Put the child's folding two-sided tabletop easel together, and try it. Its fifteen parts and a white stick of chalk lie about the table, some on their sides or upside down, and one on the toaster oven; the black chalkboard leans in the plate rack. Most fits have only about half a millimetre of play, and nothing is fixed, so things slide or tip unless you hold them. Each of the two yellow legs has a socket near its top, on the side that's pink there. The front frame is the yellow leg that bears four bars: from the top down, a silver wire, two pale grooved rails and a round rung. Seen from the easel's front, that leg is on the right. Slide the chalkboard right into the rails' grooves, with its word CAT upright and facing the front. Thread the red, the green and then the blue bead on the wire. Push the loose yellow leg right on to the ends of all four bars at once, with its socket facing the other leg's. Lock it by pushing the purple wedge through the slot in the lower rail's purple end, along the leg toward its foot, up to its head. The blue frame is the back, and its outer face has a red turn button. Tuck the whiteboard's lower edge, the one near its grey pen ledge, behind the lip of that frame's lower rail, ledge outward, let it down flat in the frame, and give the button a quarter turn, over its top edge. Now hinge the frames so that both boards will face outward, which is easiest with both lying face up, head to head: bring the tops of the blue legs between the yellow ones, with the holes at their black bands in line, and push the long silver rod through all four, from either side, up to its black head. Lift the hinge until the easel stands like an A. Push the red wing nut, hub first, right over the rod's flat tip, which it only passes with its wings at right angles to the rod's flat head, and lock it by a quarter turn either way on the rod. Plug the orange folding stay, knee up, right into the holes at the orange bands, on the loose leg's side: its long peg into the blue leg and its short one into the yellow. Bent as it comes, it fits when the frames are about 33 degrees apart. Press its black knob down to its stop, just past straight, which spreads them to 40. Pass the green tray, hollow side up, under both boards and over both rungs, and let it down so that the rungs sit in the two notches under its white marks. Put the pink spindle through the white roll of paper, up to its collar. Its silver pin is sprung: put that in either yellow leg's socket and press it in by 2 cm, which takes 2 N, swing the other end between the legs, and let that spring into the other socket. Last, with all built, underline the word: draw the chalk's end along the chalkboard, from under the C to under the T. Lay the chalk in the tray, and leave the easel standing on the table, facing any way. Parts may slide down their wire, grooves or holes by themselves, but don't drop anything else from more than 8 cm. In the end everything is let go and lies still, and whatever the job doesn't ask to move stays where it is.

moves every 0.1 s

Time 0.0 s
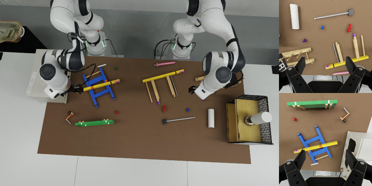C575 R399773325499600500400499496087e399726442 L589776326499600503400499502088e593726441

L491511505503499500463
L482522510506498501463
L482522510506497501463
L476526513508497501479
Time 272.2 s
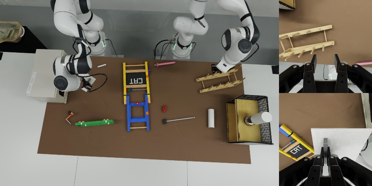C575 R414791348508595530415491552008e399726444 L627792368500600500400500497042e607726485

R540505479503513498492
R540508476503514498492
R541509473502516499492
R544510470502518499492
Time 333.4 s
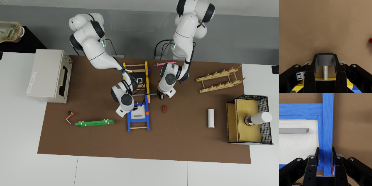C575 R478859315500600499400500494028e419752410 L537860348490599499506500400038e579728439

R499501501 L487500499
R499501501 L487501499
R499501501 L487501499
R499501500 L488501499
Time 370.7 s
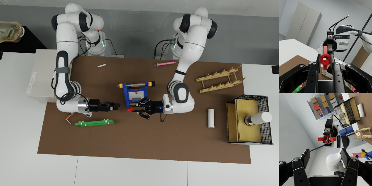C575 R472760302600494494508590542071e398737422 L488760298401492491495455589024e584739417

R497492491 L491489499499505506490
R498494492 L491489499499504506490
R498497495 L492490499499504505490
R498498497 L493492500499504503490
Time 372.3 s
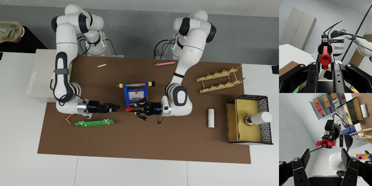C575 R471758299599491493511590542071e397739420 L486756298402483495503457590024e583742413

L499501501
L499501501
L499501501
hold
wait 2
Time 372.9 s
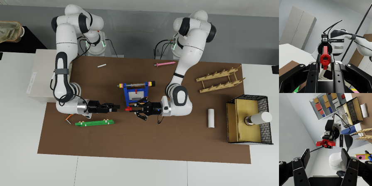C575 R471758299599491493511590542071e397739420 L485756298401484496503457590024e583742413

hold
R511499501
R519497500
R523497499
R524498496500501502500
R522498493
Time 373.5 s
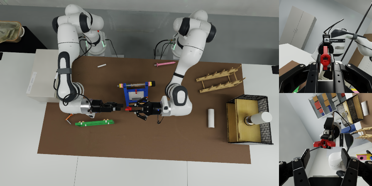C575 R476757301599491495510590543071e399739420 L485756298401484496503457590024e583742413

R519497492
R516497492
R513498491
R512498491
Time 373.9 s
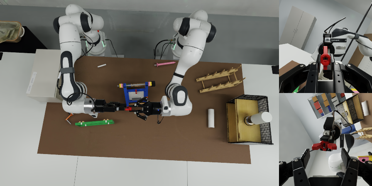C575 R481757301600492495509590543071e400739420 L485756298401484496503457590024e583742413

R512499491
R513499490
R512499490
R509499490
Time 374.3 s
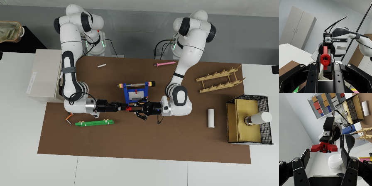C575 R483757301600493495509590543071e401739420 L485756298401484496503457590024e583742413

R506499490
R504499490
R504500490
R504500491
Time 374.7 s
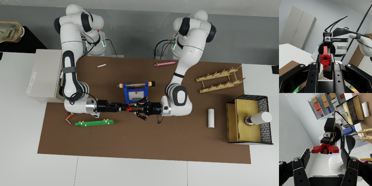C575 R484756300600493493509590542071e401739420 L485756298401484496503457590024e583742413

R503501493
R502501495
R501501497
hold
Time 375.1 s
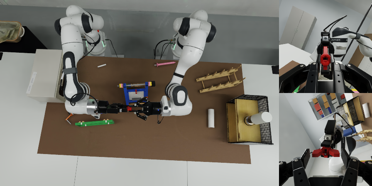C575 R485757298600493493509590542071e402740419 L485756298401484495503457590024e583742413

hold
hold
hold
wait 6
R499500502500500500460
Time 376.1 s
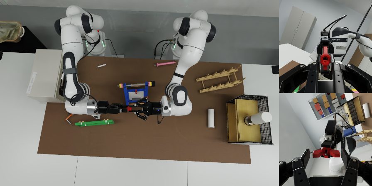C575 R485756298599493493509590542071e402740419 L485756298401484495503457590024e583742413

R499500502500500500460
R499500502500500500460
R499499501500500500460 L500502501
R499499501500500500460 L500502501
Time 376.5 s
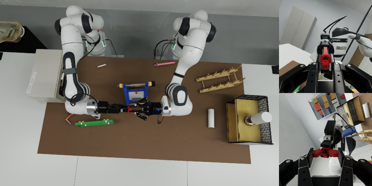C575 R485757298599493493509590542056e402740419 L486756298401484495502457590024e583742414

R499499501500500500460 L500502501
L500502501
L500502501
L500502501
L500502501
L500502501
L500502501
L500501501
R499499501
R499498501
R499498501
R499498501
hold
L500501501500500500517
L500501501500500500517
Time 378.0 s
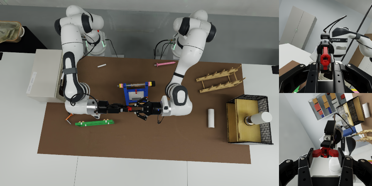C575 R485757298599493493509590543056e402740419 L485756298401484495502457590026e583741414

L500501500500500500517
L500500500500500500511
R500503500 L501495499
R501507499 L501493499
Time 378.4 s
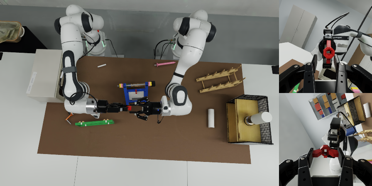C575 R485755299599493493510590542056e401739420 L485758298401485495502456590040e583741414

R501508499 L501493499
R501506499 L501494498
R501504498 L500496498
R501502498 L500498497
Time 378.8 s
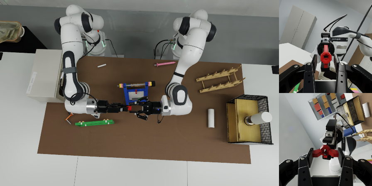C575 R485756299599493493509590543056e401739420 L485757299401485495502457590040e583741414

R501501498 L500499497
L510502498
L518504498
L523505499
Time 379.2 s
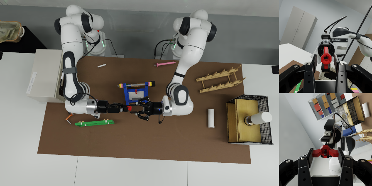C575 R485757299599493493509590543056e401739419 L488756297401484495502457590040e584741414

L520505502
L517506505
L514506507
L512506508
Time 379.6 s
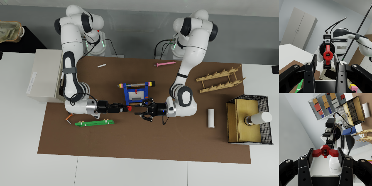C575 R485756298599493493509590543056e401739419 L493757296401484494502457590040e586741414

L512506508
L512505508
L512505509
L512505509
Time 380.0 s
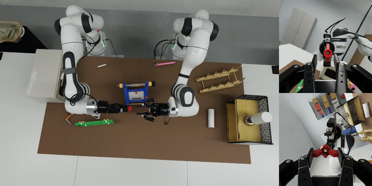C575 R485756298599493493510590543056e401740419 L496757296402484494502457590040e587741414

L510504509
L507504509
L504503508
L502503508
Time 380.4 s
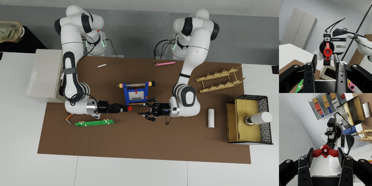C575 R485756298599493493510590543056e401740419 L497758297401484494502457590040e587740414

L502503508
L502504508
L502503507
L502502505
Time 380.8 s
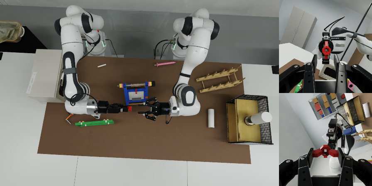C575 R485756298599493493510590542056e401740419 L497758298401484495502457590040e587740415

L502501502
hold
hold
hold
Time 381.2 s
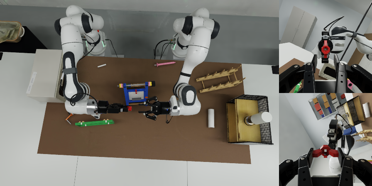C575 R485756298599493493510590542056e401740419 L498758299401485495502457590040e588739416

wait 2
R487508505 L512502502505501500500
R475515510499499500490 L526503504511501499500
R472516511 L528504505512501499500
R465517518498499501490 L529501516514500499500
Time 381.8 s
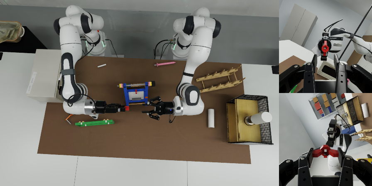C575 R480759299599492494510591541056e400740419 L504760299401485495503451587040e589738417

R462515524496499501490 L526498527516500499500
R459514530495499502490 L524497537517501499500
R467511528496499503490 L518496533514500498500
R467510532493499504490 L517496537514500498500
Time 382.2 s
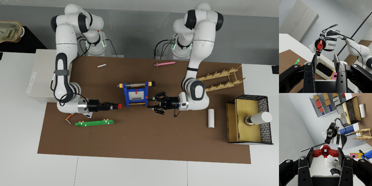C575 R470763303599491496510592537056e397738421 L510759306401486494504441581040e591734424

R467511535491498505490 L516496541514500499500
R464512539488497505490 L517496546515500499500
R471510533491498504490 L514497537512500499500
R471518526491498504490 L516498538512499499500
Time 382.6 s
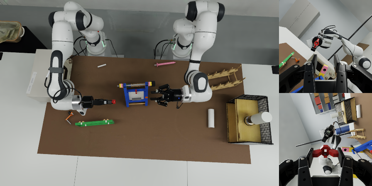C575 R461765310600493499507596528056e394736424 L515758317401488494504432573040e592728434

R472527522490498504490 L517499540513500499500
R470535519488497504490 L519501544515500499500
R475530516491498503490 L515500536513500499500
R478532518491497503490 L517503535514499498500
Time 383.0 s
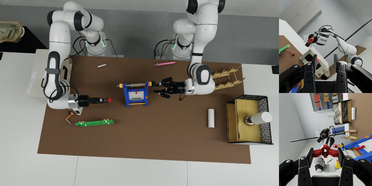C575 R452773314600496502504599516056e392736424 L520759329401489493504423564040e592725446

R481535522491497503490 L520506536515500498500
R482539526490497503490 L523509539517500499500
R486531522493497502490 L519507531514500499500
R491527529494498502490 L521511528514499499500
